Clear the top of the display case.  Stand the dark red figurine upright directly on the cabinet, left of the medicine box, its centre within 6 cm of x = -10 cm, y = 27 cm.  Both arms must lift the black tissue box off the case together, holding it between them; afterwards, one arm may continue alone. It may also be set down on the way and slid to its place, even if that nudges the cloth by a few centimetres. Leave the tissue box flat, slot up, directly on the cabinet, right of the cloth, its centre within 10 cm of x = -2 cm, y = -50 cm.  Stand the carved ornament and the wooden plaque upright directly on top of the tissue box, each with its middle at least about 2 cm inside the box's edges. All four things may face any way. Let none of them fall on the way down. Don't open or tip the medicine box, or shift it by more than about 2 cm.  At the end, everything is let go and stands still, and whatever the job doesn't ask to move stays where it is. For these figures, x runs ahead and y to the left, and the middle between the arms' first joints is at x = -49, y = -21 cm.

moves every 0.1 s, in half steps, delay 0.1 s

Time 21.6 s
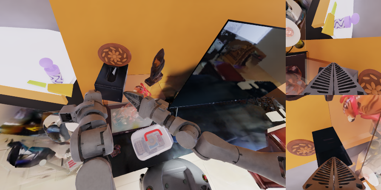C551 R499615345426520565496594466000e636583248 L460616341473550582484413547000e519578192

R503496480500494502500e530522513 L539504486500496500500e514506476
R505496481500494502500e533522518 L541506485500494500500
R506492487 L545504487500494498500
R506494487 L546504490500494498500
R505496483 L543506487498494498500
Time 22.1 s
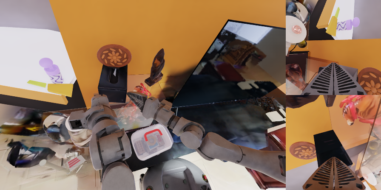C551 R503615345426520564495594465000e642588250 L466616336465549580479413545000e524581187

R503496480 L543506487498496498500e513504484
R504496478 L542506489500496500500e509502485
R502496478500494500500e525514510 L542504489500494500500
R502496478500494500500e524512512 L542504489498494498500
R503494482500494500500 L544504489498494498500
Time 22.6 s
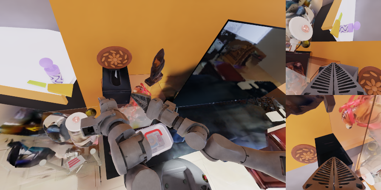C551 R508615344426520564496594465000e647591251 L471617332458550576476413543000e527583185

R501494482500494502500 L544504491500494500500
R499494480500494502500 L542504491500494498500e507502495
R500496478500494502500 L542504491500494498500e500500498
R500496478500494502500 L542504491498494500500
R500496478498494500500 L542504491498494498500
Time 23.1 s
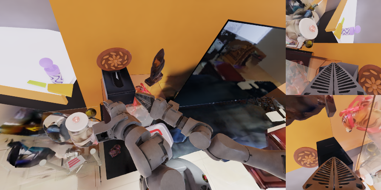C551 R512615345426520564496594466000e652593252 L477617328451550572472413541000e530585184

R500496478498494500500 L544504491500494498500
R499496480500494502500 L544504493500494498500
R499496480500494502500 L544504493498494498500e500504514
R499496480500494502500 L543504495498494498500e495504519
R499496480500494502500 L541504497498494498500
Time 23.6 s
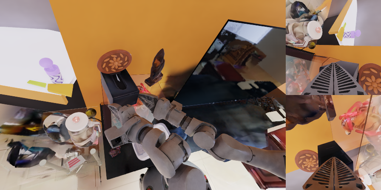C551 R516615345426521564496594465000e656595253 L484617323444550566468413538000e533588187

R499498482500494502500 L543504497500494498500
R497498481498494502500 L541504499501494496500
R495498481498494502500 L536504500499496496500
R500498490 L520504499498500498500
R504498499498496500500 L507502497500502500500
